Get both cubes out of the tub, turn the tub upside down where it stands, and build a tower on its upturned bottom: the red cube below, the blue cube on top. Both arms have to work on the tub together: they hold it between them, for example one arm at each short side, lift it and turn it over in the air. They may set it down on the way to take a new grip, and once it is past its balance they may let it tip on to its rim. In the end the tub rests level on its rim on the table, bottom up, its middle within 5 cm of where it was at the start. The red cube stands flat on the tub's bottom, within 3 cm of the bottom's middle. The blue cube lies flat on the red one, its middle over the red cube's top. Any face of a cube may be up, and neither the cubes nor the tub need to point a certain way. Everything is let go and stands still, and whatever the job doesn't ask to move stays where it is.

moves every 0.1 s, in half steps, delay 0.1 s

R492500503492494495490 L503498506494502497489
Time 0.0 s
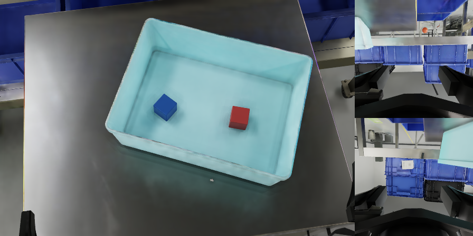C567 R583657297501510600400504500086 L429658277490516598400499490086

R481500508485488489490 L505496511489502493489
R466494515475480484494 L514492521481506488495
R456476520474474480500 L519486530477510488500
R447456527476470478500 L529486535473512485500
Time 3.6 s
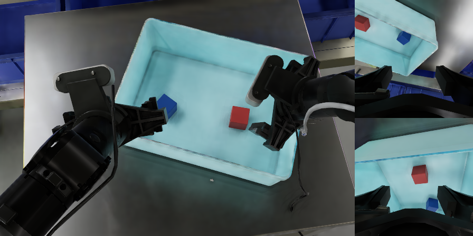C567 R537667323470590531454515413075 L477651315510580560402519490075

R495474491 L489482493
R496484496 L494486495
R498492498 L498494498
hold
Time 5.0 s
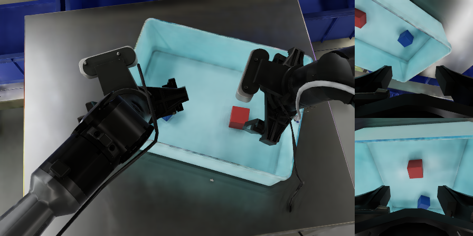C567 R533666324469593522466511407075 L484656322500586552404515476075

R486534505485482491500 L529554535482480504500
R485538507487484493500 L523562532482480504500
R483540508489484493500 L519566530482478502500
R485538507488486495500 L514564523484478503500
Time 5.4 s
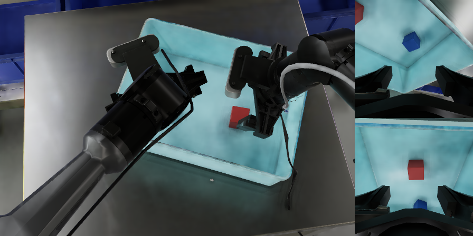C567 R530671327471595514475507403075 L490666330493589545407510466075

R490548503492492495500 L505566513486482505500
R496554498494496497500 L498562502487484505500
R498554498 L494554497489488505500
R502552496498502500500 L492542497491490505500
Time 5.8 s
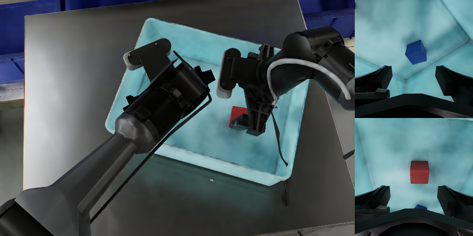C567 R528677329472595511480505402075 L493678333488592538409505458075

R503536492 L492520497496492504500
R505532490 L492514497496494504500
R505530486494500497500 L490512495498496504500
R505532484492500497500 L490512495
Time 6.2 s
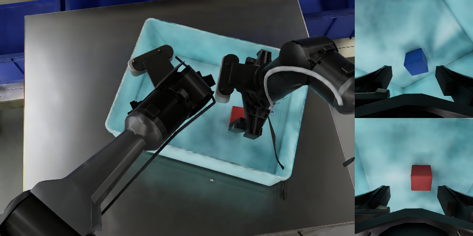C567 R527682329471595512479506402075 L493684334486593535411503455075

R505530484492500497500 L491512493
R505528484492500497500 L489514491496496504500
R505528484492500497500 L487516489495496506500
R507526485494500497500 L487514489495496506500
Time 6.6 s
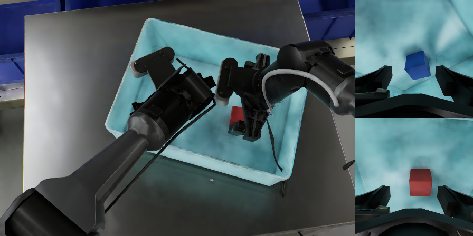C567 R527684329472595511479505402075 L493687334485593535411503455075

R508522483492500497500 L487506489496498504500
R508518483492498497500 L487502487496498504500
R508516483492498497500 L485498487496498504500
R508514483492500497500 L485496487496496504500
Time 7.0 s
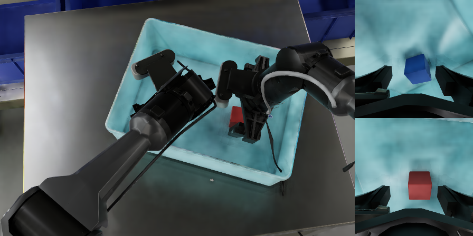C567 R528686329472595510479505402075 L493688334485593535411502455075

R508512483492500497460 L485496487496496504460
R508512483492500497460 L485496487496496504460
R508512483492500497460 L487496489496498504460
R507512485494500497479 L491494491498498502478
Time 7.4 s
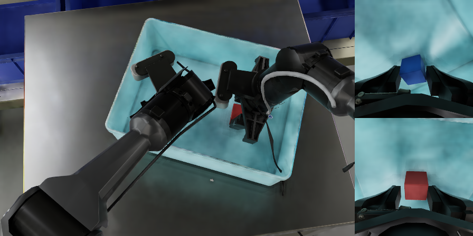C567 R528686328472596510480504402037 L493689334484593534411501455042

R505510486494500497487 L493494493498498502479
R505508488494500497487 L494494495500498500479
R505508488494500497487 L498494500
R505508490 L500496502
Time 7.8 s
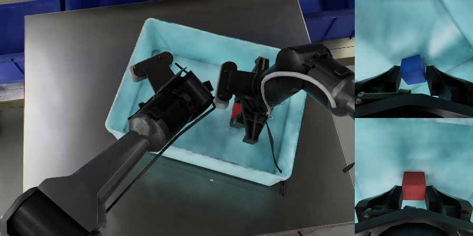C567 R528686328472596510480504402033 L492688333483593533411500454041

R505508490 L502496502
R505506492
R503506492
R503506492
R503506492
R503506492
R505506492
R507482487494502497490 L500480498500502500490
R512458479490502495490 L498458496500504500490
R508422481492512497490 L502426498505512494490
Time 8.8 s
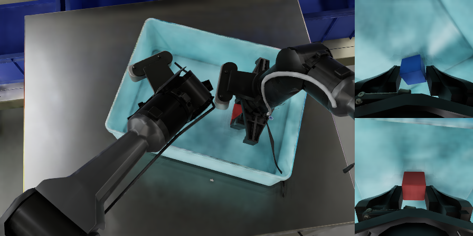C567 R528686326473596507479501402033 L491687333483593533411500454041

R500386496502522500490 L504402500509518491490
R484370503514534505490 L500392502513526489490
R470374495517544508490 L492390501513530491490
R462386478517548510490 L480398500513532495490
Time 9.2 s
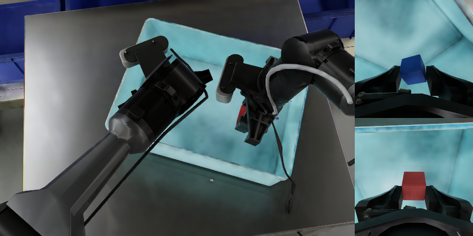C567 R529674321476597504466496406033 L491671332490592539407506463041

R454390472519548514490 L468406501510532497490
R451396461519546516490 L449422503508530499490
R448402451518542518490 L437434508508528501490
R451418447516536518490 L428462513506522503490
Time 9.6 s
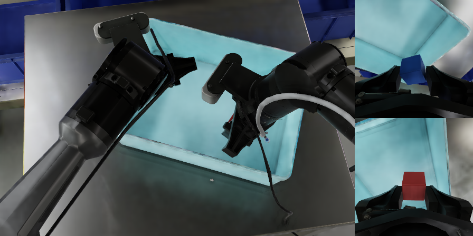C567 R522660312476596514443498418033 L484654332499589545403509478041

R452434449512532517490 L428484519504520502490
R463450466513526515490 L448498521502516502490
R463464470511524513490 L453514526502516500490
R459474468511526513490 L451524530502514500490
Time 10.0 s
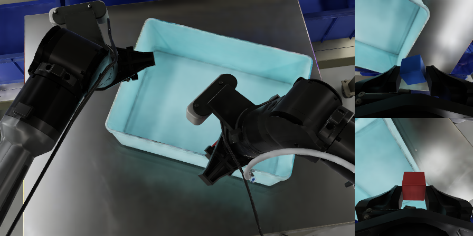C567 R516654299475595519431496428033 L469650333499589545401506486041

R460478476511522511490 L459526530502512500490
R458490480509524511490 L459534532502512500490
R455502482509526511490 L459542532502514500490
R459504490509524511490 L467542531502514498490
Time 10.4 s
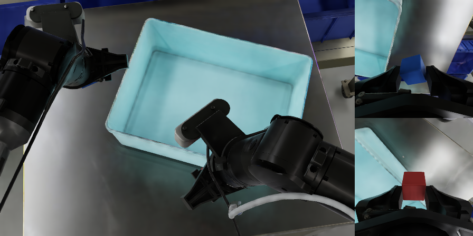C567 R512655290478595520422495438033 L459655335498591542400502491041

R454518496509526509490 L467550531502514498490
R452532502509528507490 L467558533502514498490
R455532506510524505490 L475556532502514498490
R457540510510526505490 L477566532500514498490
